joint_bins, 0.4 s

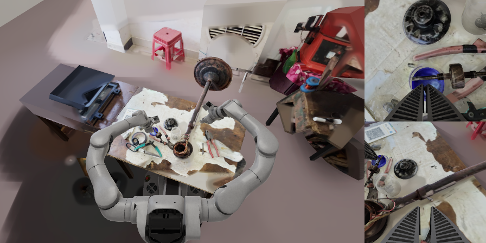R joints 24 -55 -114 -89 81 -51 22, 637 -207 200, 33 33 -88, 71 -71 0, 21. L joints 0 35 103 -79 -49 54 -25, 649 169 37, 29 -9 -95, -87 -44 -22, 5. Camera -118 -42 1335, 55 -2 -84, 0 -100 2

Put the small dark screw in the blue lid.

128 128 128 128 128 128 128 47 130 124 129 136 130 125 126 44
